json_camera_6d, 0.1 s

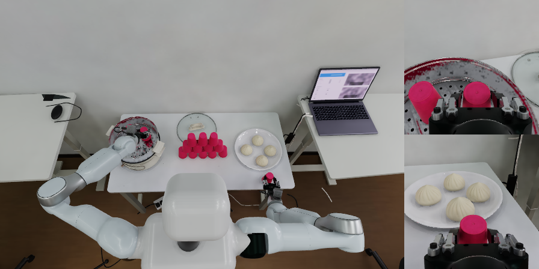R 407 255 1396, 12 -45 89, 99 12 -7, 48. L -352 -24 1404, 9 -26 96, 99 13 -6, 47. Camera 1414, -1 -51 -86
{"right": {"position": [0.407, 0.255, 1.396], "rotation": [0.076, -0.886, -0.457, 0.990, 0.122, -0.072], "gripper": 0.048}, "left": {"position": [-0.352, -0.024, 1.404], "rotation": [0.113, -0.955, -0.274, 0.989, 0.134, -0.060], "gripper": 0.047}}

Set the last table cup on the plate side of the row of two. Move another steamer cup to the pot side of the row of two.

{"right": {"position": [0.409, 0.247, 1.385], "rotation": [0.073, -0.885, -0.460, 0.990, 0.121, -0.077], "gripper": 0.037}, "left": {"position": [-0.350, -0.047, 1.372], "rotation": [0.110, -0.950, -0.291, 0.989, 0.134, -0.062], "gripper": 0.037}}
